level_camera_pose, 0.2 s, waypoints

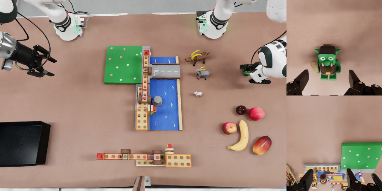R -439 714 391, 48 88 1, 0 -1 100, 68. L 670 1014 551, 4 86 51, -100 0 8, 80. Camera 1047, -2 94 33, 100 2 0
R390679348548588501500499600068 L667754388504586551400500508080

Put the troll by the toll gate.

L668755387505586551400500509080
